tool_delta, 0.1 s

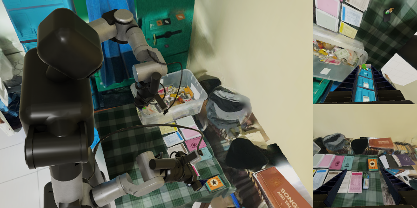R 185 1005 462, 75 56 34, 41 1 -91, 103. L -56 938 738, -10 99 9, -70 0 -72, 38. Camera 1123, 0 78 63, 100 0 0

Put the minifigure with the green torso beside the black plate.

L516523505501500508493
